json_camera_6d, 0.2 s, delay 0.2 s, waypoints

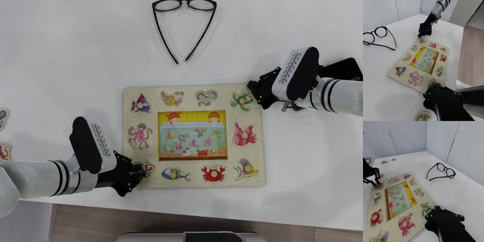R 155 -76 865, -54 -15 83, 51 -84 17, 0. L -92 106 827, 56 6 82, 40 85 -34, 12. Camera 852, -4 -23 -97
{"right": {"position": [0.155, -0.076, 0.865], "rotation": [-0.672, -0.516, -0.531, 0.509, -0.843, 0.174], "gripper": 0.000}, "left": {"position": [-0.092, 0.106, 0.827], "rotation": [0.720, -0.527, -0.451, 0.405, 0.848, -0.343], "gripper": 0.012}}

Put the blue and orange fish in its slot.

{"right": {"position": [0.158, -0.072, 0.869], "rotation": [-0.682, -0.514, -0.521, 0.506, -0.845, 0.171], "gripper": 0.000}, "left": {"position": [-0.092, 0.104, 0.828], "rotation": [0.718, -0.528, -0.453, 0.406, 0.847, -0.344], "gripper": 0.015}}
